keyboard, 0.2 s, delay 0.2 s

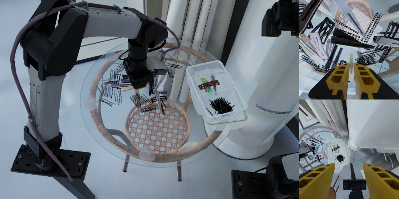R 312 386 439, 7 89 45, 99 -3 -11, 60. L -41 658 493, -6 100 -5, 38 -2 -93, 9. Camera 695, 0 84 55, 100 0 0

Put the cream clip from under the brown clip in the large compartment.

R> x1 L> d2 r1 w1 x4
